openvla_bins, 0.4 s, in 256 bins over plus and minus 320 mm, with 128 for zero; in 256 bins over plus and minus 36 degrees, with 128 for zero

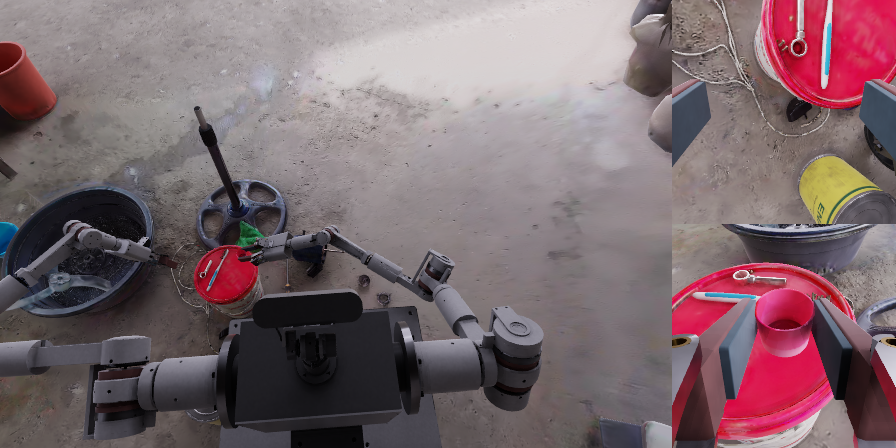R -318 105 1321, -88 19 44, 10 -82 57, 32. L -546 131 1226, 34 37 87, 92 6 -38, 77. Camera 1502, -2 -51 -86

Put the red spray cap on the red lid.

107 137 113 135 126 117 51 128 128 128 128 128 128 254
